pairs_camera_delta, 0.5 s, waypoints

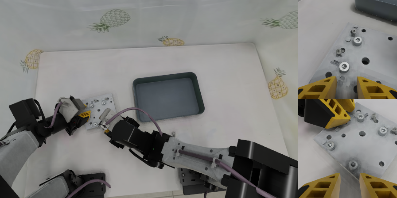R -133 94 633, -69 -20 70, 53 -79 30, 21. L -233 41 654, 59 -34 73, 65 74 -17, 22. Camera 702, 4 -31 -95

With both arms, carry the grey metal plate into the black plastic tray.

R: position x=-6 y=-6 z=-5 rotation rx=+0.9 ry=-0.7 rz=+1.5 | L: position x=+2 y=-14 z=-12 rotation rx=+3.7 ry=+1.0 rz=+1.8 grip=+1
